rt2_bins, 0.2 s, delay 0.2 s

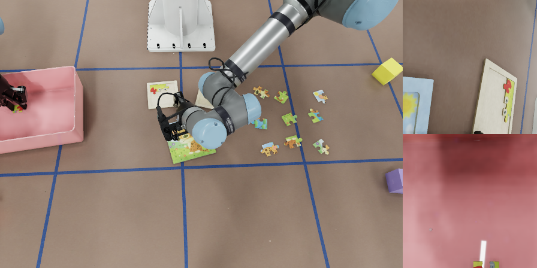R 360 -559 15, 0 0 -100, 10 -99 0, 37. L 374 -22 17, -68 -29 -67, -62 -26 74, 0. Camera 849 2 815, -41 6 -91, 6 100 4

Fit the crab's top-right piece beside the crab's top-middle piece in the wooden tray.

0 132 150 147 128 128 112 255 128 128 128 128 128 128 255
